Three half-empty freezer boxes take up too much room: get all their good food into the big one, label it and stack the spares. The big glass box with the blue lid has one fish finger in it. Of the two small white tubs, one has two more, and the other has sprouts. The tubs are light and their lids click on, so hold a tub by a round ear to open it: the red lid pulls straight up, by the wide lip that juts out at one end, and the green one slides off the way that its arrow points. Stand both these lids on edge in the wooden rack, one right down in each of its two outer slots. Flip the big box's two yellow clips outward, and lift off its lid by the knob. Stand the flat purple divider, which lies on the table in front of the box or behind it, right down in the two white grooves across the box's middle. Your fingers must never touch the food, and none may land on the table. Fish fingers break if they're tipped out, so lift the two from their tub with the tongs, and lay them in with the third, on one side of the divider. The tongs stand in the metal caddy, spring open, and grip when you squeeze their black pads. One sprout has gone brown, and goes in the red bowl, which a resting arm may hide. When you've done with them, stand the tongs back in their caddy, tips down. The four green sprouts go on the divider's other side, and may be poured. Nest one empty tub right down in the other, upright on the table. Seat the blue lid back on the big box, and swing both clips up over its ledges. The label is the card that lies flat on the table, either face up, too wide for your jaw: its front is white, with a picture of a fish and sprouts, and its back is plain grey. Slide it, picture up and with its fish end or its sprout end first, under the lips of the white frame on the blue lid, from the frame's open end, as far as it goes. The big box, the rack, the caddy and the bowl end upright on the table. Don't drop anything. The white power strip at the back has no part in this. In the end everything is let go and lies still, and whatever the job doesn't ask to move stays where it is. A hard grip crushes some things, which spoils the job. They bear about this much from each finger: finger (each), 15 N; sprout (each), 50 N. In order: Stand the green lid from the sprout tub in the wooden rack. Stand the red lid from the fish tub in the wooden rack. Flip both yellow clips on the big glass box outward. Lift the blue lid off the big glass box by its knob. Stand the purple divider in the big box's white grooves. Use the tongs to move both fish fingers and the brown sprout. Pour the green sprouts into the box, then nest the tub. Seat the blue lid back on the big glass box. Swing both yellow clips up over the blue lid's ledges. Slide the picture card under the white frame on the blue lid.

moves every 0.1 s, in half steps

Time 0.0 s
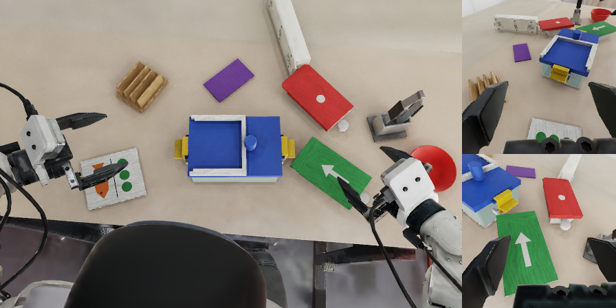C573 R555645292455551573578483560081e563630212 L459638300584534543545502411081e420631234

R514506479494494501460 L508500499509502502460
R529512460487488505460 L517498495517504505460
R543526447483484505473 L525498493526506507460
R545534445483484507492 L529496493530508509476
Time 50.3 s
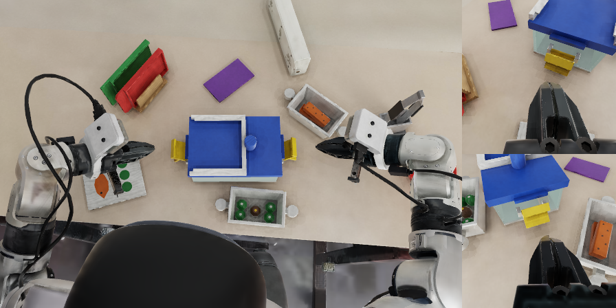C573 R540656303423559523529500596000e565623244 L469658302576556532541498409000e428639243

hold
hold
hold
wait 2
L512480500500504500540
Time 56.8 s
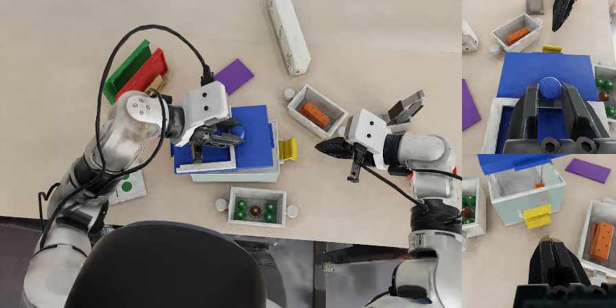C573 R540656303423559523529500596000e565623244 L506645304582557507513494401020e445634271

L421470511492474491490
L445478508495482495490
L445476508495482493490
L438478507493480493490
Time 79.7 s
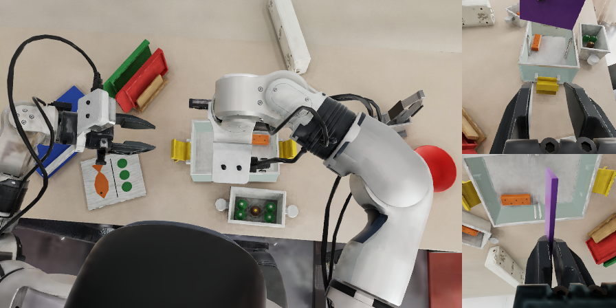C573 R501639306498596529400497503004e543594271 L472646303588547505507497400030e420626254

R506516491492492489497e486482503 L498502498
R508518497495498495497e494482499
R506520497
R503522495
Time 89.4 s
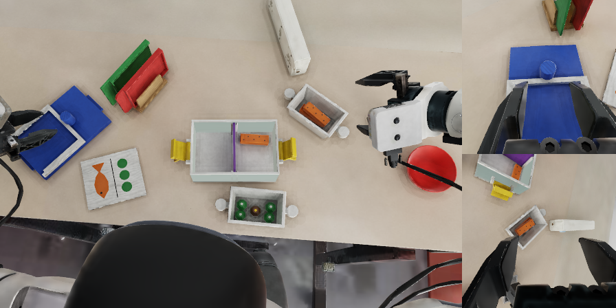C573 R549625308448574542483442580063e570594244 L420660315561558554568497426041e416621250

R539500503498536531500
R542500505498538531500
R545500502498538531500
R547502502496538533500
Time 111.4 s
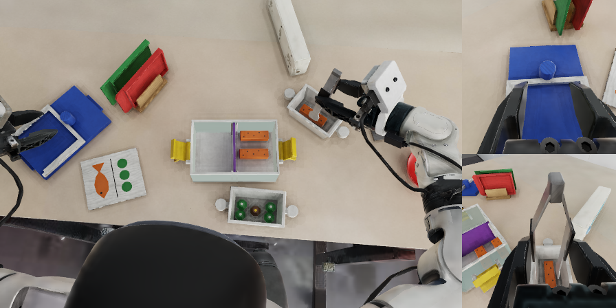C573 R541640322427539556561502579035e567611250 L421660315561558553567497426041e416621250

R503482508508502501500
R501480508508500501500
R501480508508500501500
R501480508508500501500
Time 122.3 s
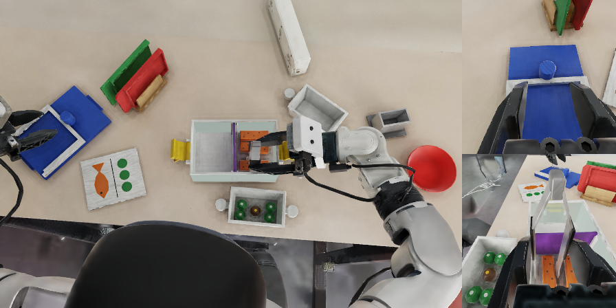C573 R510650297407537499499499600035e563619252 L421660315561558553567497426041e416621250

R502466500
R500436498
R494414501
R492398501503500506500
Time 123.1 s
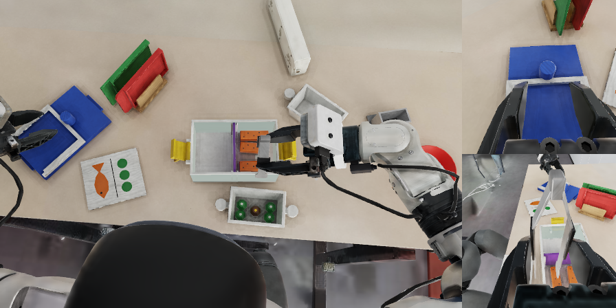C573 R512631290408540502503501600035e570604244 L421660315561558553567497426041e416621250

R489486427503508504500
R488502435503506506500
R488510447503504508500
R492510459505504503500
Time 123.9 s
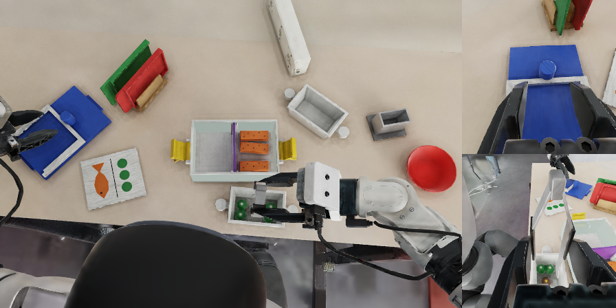C573 R511635276408539507507500600035e573600233 L421660315561558553567497426041e416621250

R502518502e502522498
R500518502e502522498
R501512504
R501508506
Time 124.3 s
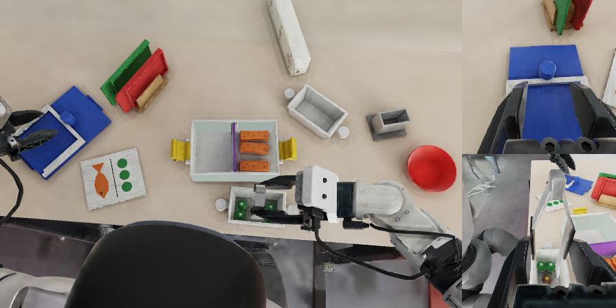C573 R511638276408539507508501600035e573603233 L421660315561558553567497426041e416621250

R502506502
hold
hold
hold
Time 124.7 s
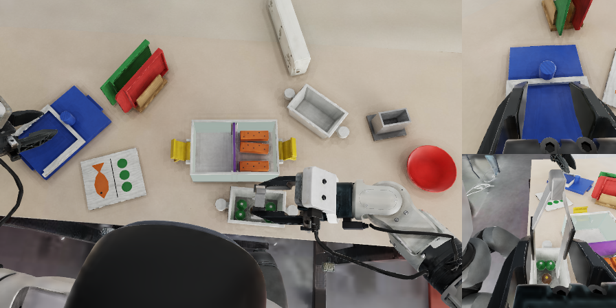C573 R511639276408539507507500600035e573604233 L421660315561558553567497426041e416621250

hold
hold
hold
hold
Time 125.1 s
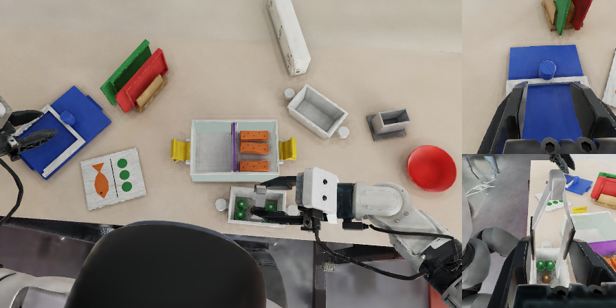C573 R511639276408539508508500600035e573604233 L421660315561558553567497426041e416621250

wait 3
R500510502500500502500
R501522504503500504500
R501532504
R500536500
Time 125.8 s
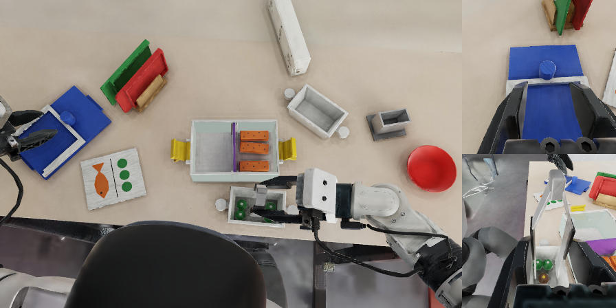C573 R511642277407537509509498600035e573607233 L421660315561558553567497426041e416621250

R500528498
R499524496
R499520496
R497520496
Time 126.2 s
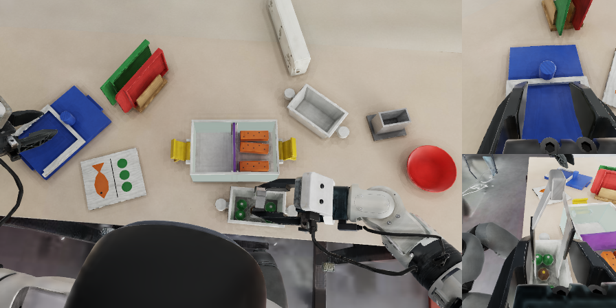C573 R511646277408537509509498600035e572610234 L421660315561558553567497426041e416621250

R498520498
R498520498
R497520496
R499516496
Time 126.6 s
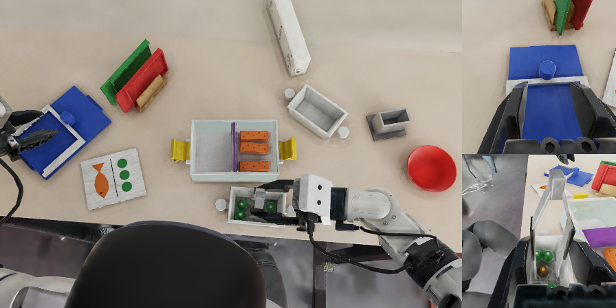C573 R511649277408537509509498600035e572612234 L421660315561558553567497426041e416621250

R497510496
R497504496
R497502494496498501490
R497502494
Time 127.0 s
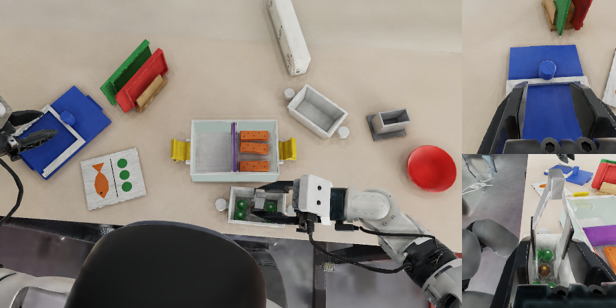C573 R511650277408538509509498600031e572613234 L421660315561558553567497426041e416621250

R497502494498500500491
R497500496498500500494
R498498498498500502494
R498500498498500500494
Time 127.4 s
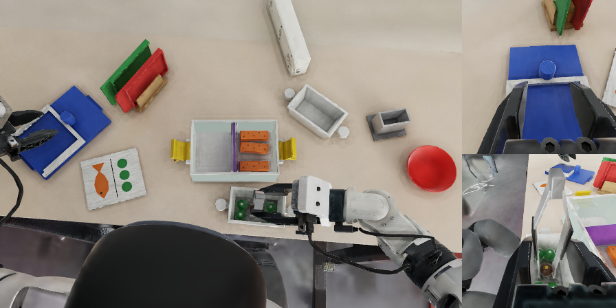C573 R511650277408538508509499600030e572612234 L421660315561558553567497426041e416621250

R500500500500500500504
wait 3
R500484500
R500470500
R498446500
R496432503
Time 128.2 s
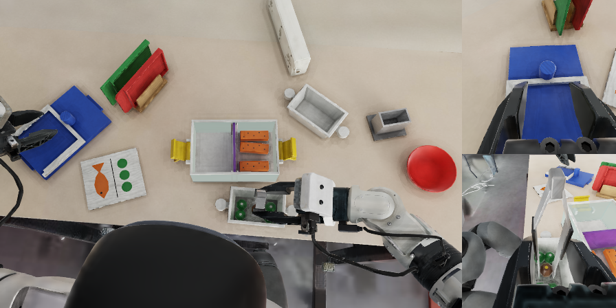C573 R512645277408539508509499600030e573608233 L421660315561558553567497426041e416621250

R524430510500506502500
R550436517501514504500
R570450526503520504500
R577462531503520504500
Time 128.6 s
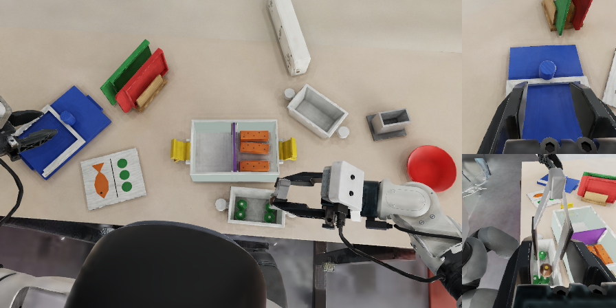C573 R520635279409538515516500599030e573600230 L421660315561558553567497426041e416621250

R579470530503520504500
R555480522502514502500
R557480522502516502500
R566478525502518500500
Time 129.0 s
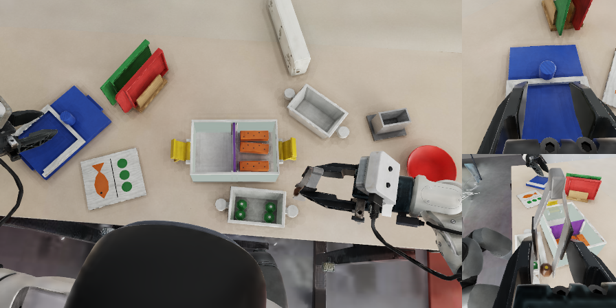C573 R530632282410537522524501597030e573597228 L421660315561558553567497426041e416621250

R585474531502522500500
R559482522504516499500
R559482522504516499500
R567478522502518500500
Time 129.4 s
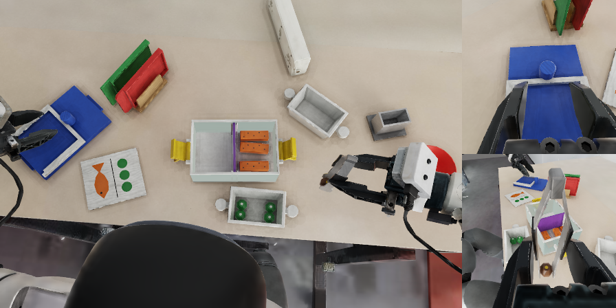C573 R541630285412537530533501594030e573596228 L421660315561558553567497426041e416621250

R585474529502522498500
R561480523502516500500
R561478523504516499500
R569476524502518500500
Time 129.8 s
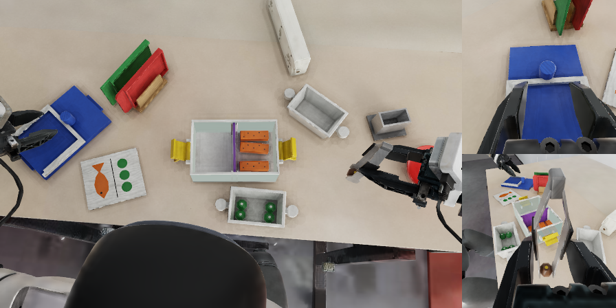C573 R551627289415537538541501591030e573597229 L421660315561558553567497426041e416621250

R585472529504524497500
R562480519502518500500
R564480519502518500500
R571478521502520500500
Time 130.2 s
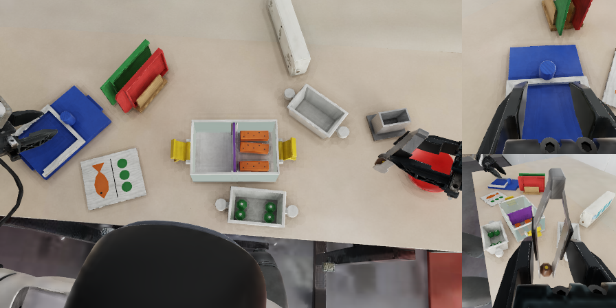C573 R562624292419536546549501587030e573599231 L421660315561558553567497426041e416621250

R586476527502526498500
R593494519499536496500
R594508513498544498500
R583524507500548498500
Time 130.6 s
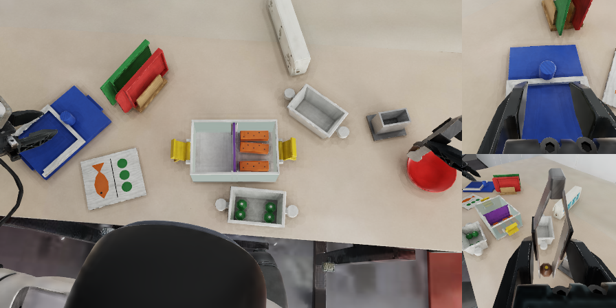C573 R576624296429537560565501576030e573602235 L421660315561558553567497426041e416621250

R570530505500548500500
R555532502504548499500
R543526504506542499500
R529514505508530499500
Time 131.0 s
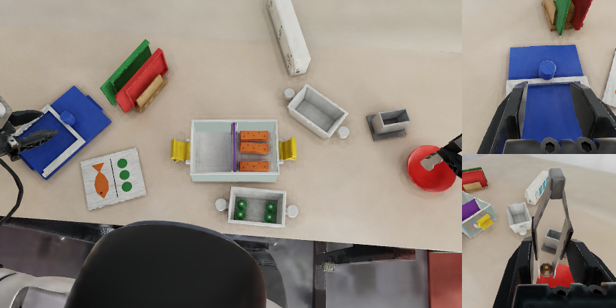C573 R585632295447538576582502557030e573603230 L421660315561558553567497426041e416621250

R526508507508524499500
R527508503506524497500
R527510501504524497500
R524508500504520497500e501504482
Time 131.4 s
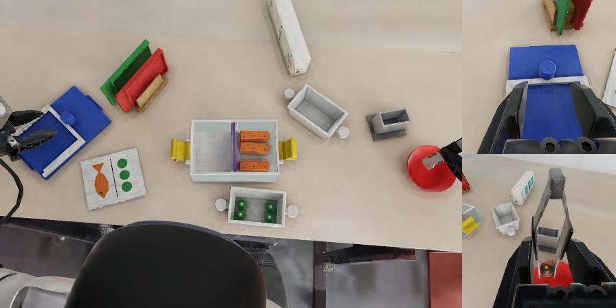C573 R588635295457536582589502546030e573603227 L421660315561558553567497426041e416621250

R520504500502514498500e501506484
R519498503503512495500
R517496505503512495500
R516506499501514496500
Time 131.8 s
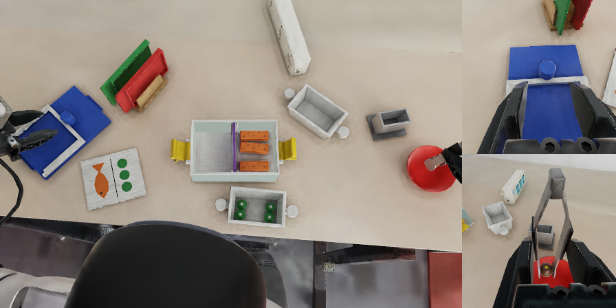C573 R590637295463537585592502539030e573604225 L421660315561558553567497426041e416621250

R518506499501514496500
R514498501501510496500
R513494502503506495500
R510494500
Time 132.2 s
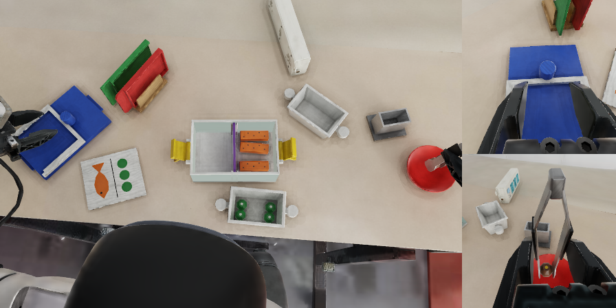C573 R590638295466537587593501536030e573604225 L421660315561558553567497426041e416621250

R510494498
R512496498
R510496498
R510494498
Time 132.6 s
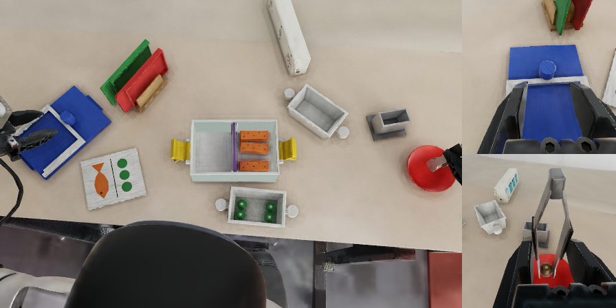C573 R591638295467537587594500535030e573604225 L421660315561558553567497426041e416621250

R506496499
R504496499
hold
hold
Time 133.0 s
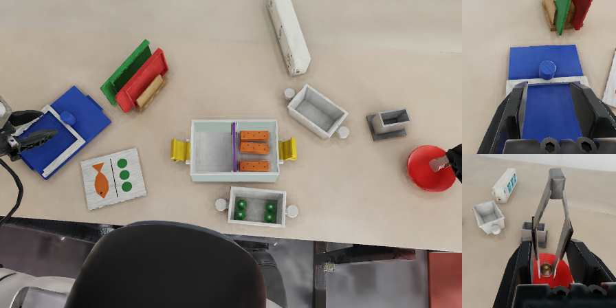C573 R592638295468537587594499534030e573605225 L421660315561558553567497426041e416621250

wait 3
R500514500
R502528498502502498500
R504538497
R502540498
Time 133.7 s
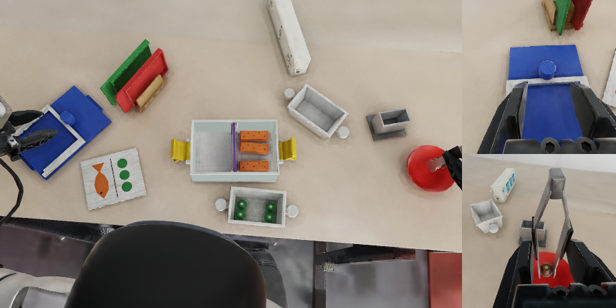C573 R592641295469535589594499533030e573607225 L421660315561558553567497426041e416621250

R502536498
R500528498
R500524498
R498524498
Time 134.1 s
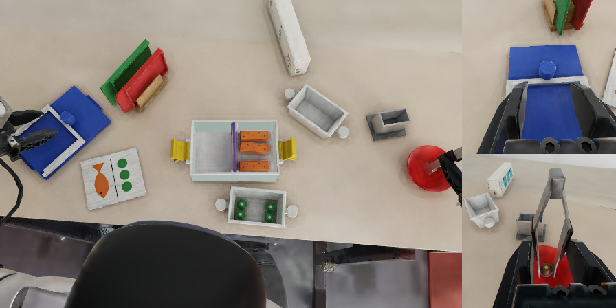C573 R592645295470535589595498533030e573611226 L421660315561558553567497426041e416621250

R498524498
R498524498
R496524499
R496520499
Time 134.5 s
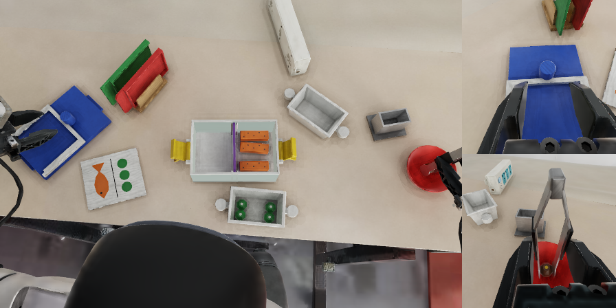C573 R593648295470535589595498532030e572613227 L421660315561558553567497426041e416621250

R496514499
R496508499
R496508499498496500514
R496508499
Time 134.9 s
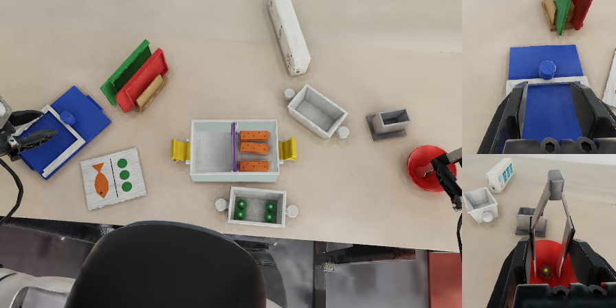C573 R592648295469535589594498533039e572614227 L421660315561558553567497426041e416621250

R498506498498498500496
R498504498498500500489
R498504498498500500493
hold
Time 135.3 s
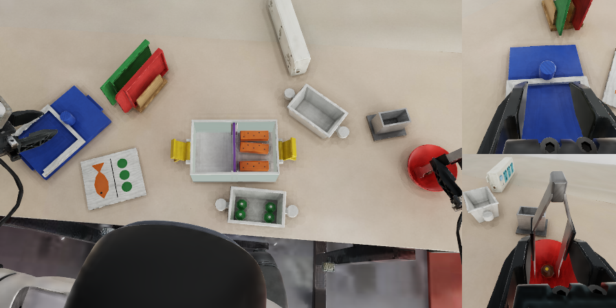C573 R592649295469535588594498534035e572614227 L421660315561558553567497426041e416621250

hold
hold
R500502498500500500507
hold
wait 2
